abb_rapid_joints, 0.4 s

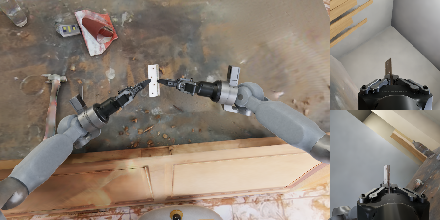R joints -28 53 -37 74 95 -14 -50, 513 35 202, 22 96 15, 62 -2 -79, 7. L joints 35 -41 38 -72 -109 3 64, 510 70 211, 36 -87 33, -63 4 78, 6. Camera 106 58 973, 37 -4 -93, -10 -100 0
T_ROB_R: MoveAbsJ [-27.6,53.0,-36.6,74.0,94.6,-14.4,-50.3], vmax, fine, tool0;
T_ROB_R: g_MoveTo 6.6;
T_ROB_L: MoveAbsJ [34.9,-41.0,38.4,-72.5,-109.2,2.5,64.2], vmax, fine, tool0;
T_ROB_L: g_MoveTo 5.8;

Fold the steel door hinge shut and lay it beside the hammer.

T_ROB_R: MoveAbsJ [-27.8,53.1,-36.6,74.1,94.8,-14.1,-50.5], vmax, fine, tool0;
T_ROB_R: g_MoveTo 22.3;
T_ROB_L: MoveAbsJ [35.0,-41.1,38.5,-72.1,-109.1,2.5,63.6], vmax, fine, tool0;
T_ROB_L: g_MoveTo 0.0;
